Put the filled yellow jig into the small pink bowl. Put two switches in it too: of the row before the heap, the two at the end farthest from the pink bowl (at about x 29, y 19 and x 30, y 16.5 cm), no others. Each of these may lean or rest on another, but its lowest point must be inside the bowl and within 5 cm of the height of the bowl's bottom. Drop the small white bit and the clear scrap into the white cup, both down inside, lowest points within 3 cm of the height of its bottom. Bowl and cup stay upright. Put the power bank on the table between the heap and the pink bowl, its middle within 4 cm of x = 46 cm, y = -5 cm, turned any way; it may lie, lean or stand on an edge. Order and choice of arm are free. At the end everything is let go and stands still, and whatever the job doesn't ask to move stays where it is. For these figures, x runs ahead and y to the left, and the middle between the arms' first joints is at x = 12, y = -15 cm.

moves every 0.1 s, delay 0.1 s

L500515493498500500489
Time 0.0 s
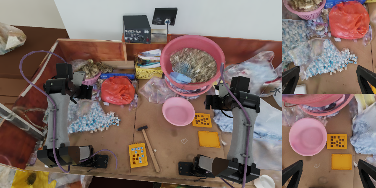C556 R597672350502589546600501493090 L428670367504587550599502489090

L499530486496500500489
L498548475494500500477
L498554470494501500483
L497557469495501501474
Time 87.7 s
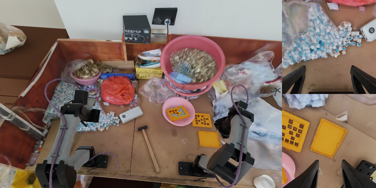C556 R611711326509600504536500407037 L435703347504594533599499490071

R421500503499490501500
R423504496499490501500
R434518481499492500505
R444529472499494500505
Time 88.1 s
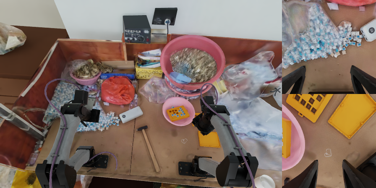C556 R583713330507600504556500417040 L435703347504594533599499490071

R466543478501498499500
R480550493503501500500
R492546508505504500500
R495540516506503500500
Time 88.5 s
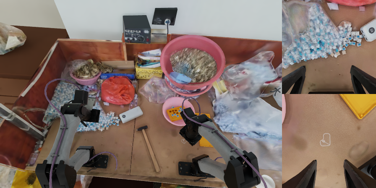C556 R572728320507600499562495422044 L435703347504594533599499490071

R496522518507502501500
R497509516507501501500
R498499512506500500500
R500498506504500500500
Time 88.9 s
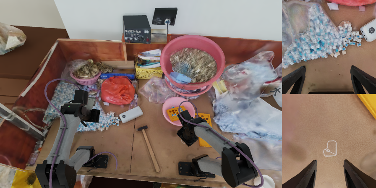C556 R570736323506600502560498420044 L435703347504594533599499490071

R501498503
R502498501
R502498500
R502498499
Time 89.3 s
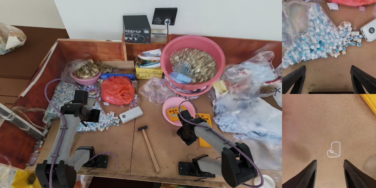C556 R570736324506600504560500420044 L435703347504594533599499490071

R502498499
R502498499
R502498499
R502498499
R502498499
R502498499
R502498499
R502499499
R501499498
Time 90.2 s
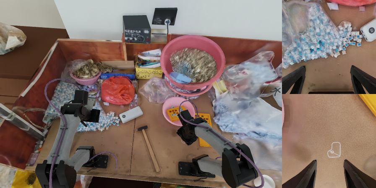C556 R570736325506600505560501420044 L435703347504594533599499490071

R501500498
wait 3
R502508497
R503517496
R503521496
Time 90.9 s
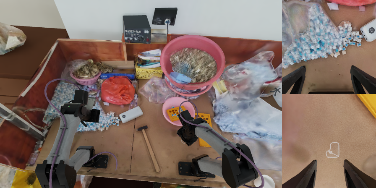C556 R571737323507600504560499420044 L435703347504594533599499490071

R501521501
R499516505
R499513508
R499507508
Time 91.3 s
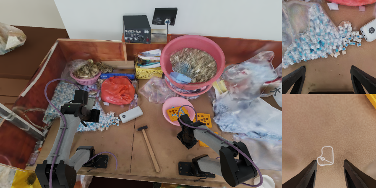C556 R572743321507600503560498420044 L435703347504594533599499490071

R499504507
R499502505
R500502504
R500502503
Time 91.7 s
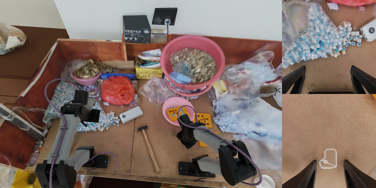C556 R571744322507600504560500420044 L435703347504594533599499490071

R500502503
R500502502
R500502502
R500502502
R500502502
R500502502
R500502502
R500501502
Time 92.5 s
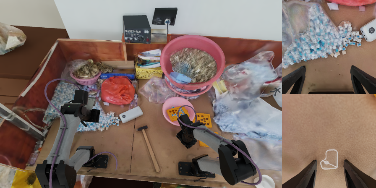C556 R571744323507600505560500420044 L435703347504594533599499490071

hold
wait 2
R500500501500500500495
R500500501500500500495
R500500501500500500494
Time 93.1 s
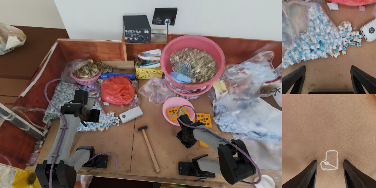C556 R571744323507600505560500420041 L435703347504594533599499490071

R500500501500500500494
R500500501500500500494
R500500501500500500494
R499500501500500500494
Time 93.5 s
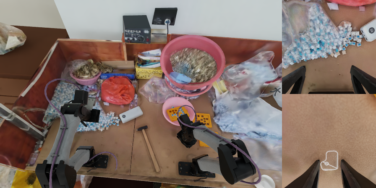C556 R571744323507600505561500420033 L435703347504594533599499490071

R499500501500500500494
R499500500500500500494
R499500500500500500494
R499500500500500500494
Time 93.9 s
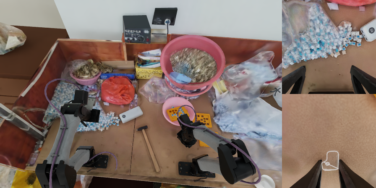C556 R571744323507600505561500420026 L435703347504594533599499490071

R499500500500500500495
R499500500500500500495
R500488500500500500507
R500475500
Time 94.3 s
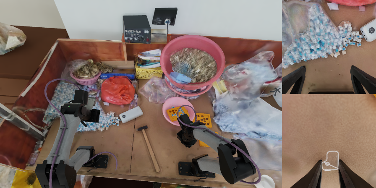C556 R571744323507600505561499420026 L435703347504594533599499490071

R505462498
R510453497
R515460490
R517469484496499499500
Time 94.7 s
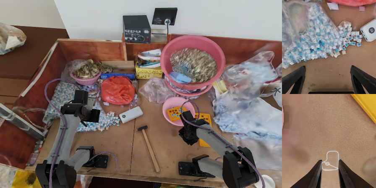C556 R573734325506599508560503420026 L435703347504594533599499490071

R512482484495498499500
R506489489496498500500
R502493494
R500493498
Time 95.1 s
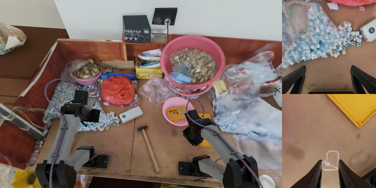C556 R576730321507600504560499420026 L435703347504594533599499490071

R499493500
R499493501
R499493502
R498493502
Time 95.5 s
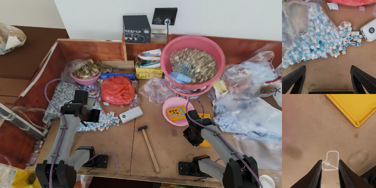C556 R577730320508600503560498420026 L435703347504594533599499490071

R498493502
R498493502
R498493502
R498493502
R499494502
R499497500
hold
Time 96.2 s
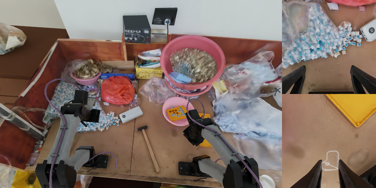C556 R577728321507600504560499420026 L435703347504594533599499490071

hold
hold
R509485504500503500500
R520471508500506500500
R539457511501511500500
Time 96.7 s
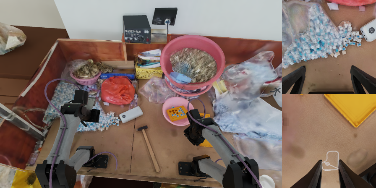C556 R578726322507600504558499419026 L435703347504594533599499490071

R552453508500512499500
R565465496497514499500
R570478488495513500500
R572493478494513501500
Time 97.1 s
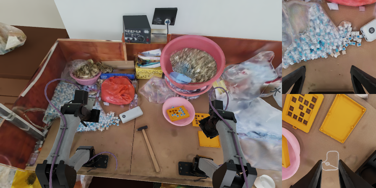C556 R597711326510599508538503408026 L435703347504594533599499490071

R571499474496511501500
R567502467498510500500
R566501462500510499500
R561501455501509498500
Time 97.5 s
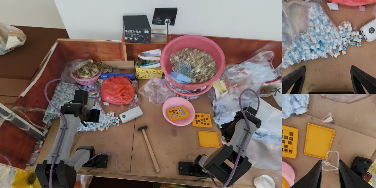C556 R621710315510600500515498401026 L435703347504594533599499490071

R559500450502509498500
R554501447502508498500
R552502445502507497500
R550503446501506497500
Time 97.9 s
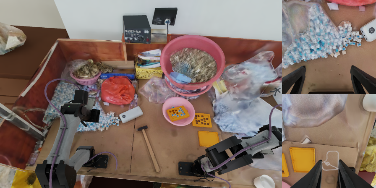C556 R639710295509600497495498400026 L435703347504594533599499490071

R550504445501506497500
R549505446501505497500
R548507446501505497500
R539518455501503497500
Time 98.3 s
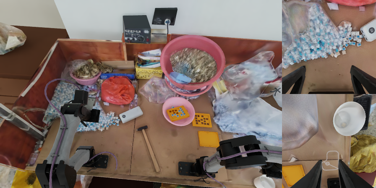C556 R654711275509599496482497402026 L435703347504594533599499490071

R533529464501502497500
R522537481502499497500
R516539492502498497500
R510530500502498498500
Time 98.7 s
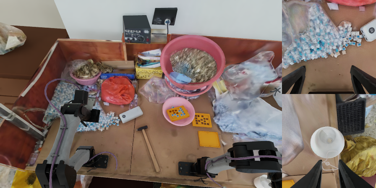C556 R662718263510599495478497402026 L435703347504594533599499490071

R508520502
R508511501
R505509502
R503509502
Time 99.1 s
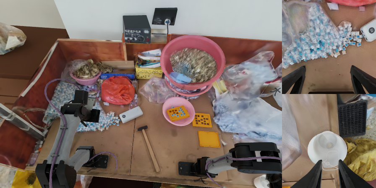C556 R663721263512599495479498402026 L435703347504594533599499490071

R502510502
R502510503
R501510503
R501510503
R501510503
R501510503
R501510503
R501510503
R500509502
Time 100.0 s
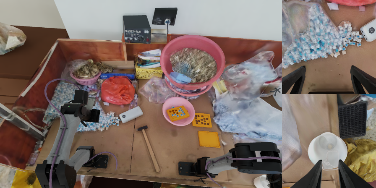C556 R664722263512599496479498402026 L435703347504594533599499490071

R500506502
R500502501
hold
hold
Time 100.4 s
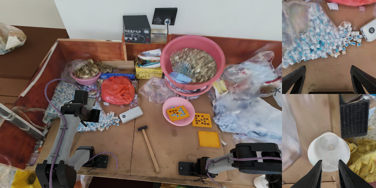C556 R664724263512599497479499402026 L435703347504594533599499490071

hold
R500501500500500500514
R500501500500500500512
R500501500500500500508
hold
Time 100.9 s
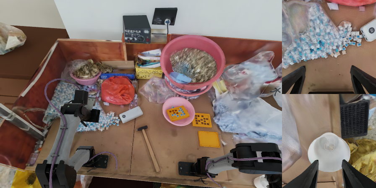C556 R664724263512599497479499402038 L435703347504594533599499490071

hold
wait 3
R498487501499500499500
R496474501499500498500
R486464504497500489500
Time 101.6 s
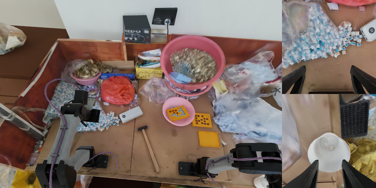C556 R664724263511599497479499402038 L435703347504594533599499490071

R478454506495500480500
R475457507494500477500
R481467506495500479500
R495482502497500486500
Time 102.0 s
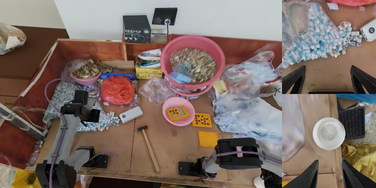C556 R655713265526596494479499402038 L435703347504594533599499490071

R502492500498500492500
R506494499499500495500
R506493499499500495500
R505493499499500496500
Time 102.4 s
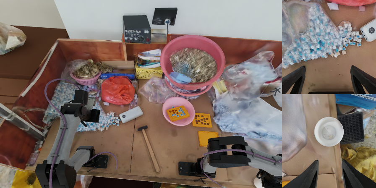C556 R653712266532594493479499402038 L435703347504594533599499490071

R504494500499500496500
R504494500499500497500
R503494500499500497500
R503494500499500497500
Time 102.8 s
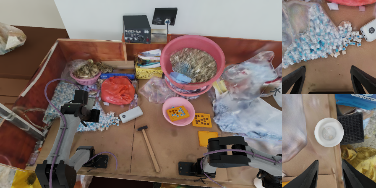C556 R654712265532594492479499402038 L435703347504594533599499490071

R503494500499500497500
R503494499499500497500
R503493499499500497500
R503494499499500497500
